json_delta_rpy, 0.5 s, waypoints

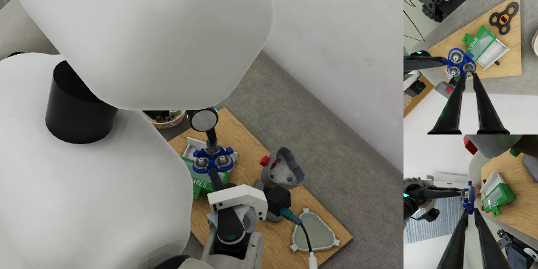R 206 29 133, 42 85 -30, -3 -32 -95, 7. L 244 89 148, -5 -33 -94, 42 85 -32, 9. Camera -46 -261 819, 34 44 -83, 79 -61 0

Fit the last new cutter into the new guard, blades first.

{"right": {"position": {"x": 0.0, "y": 0.0, "z": 0.1}, "grip": 0.00}, "left": {"position": {"x": -0.8, "y": -1.3, "z": -5.0}, "rotation": {"roll": -1.4, "pitch": 0.4, "yaw": -0.1}, "grip": 0.00}}
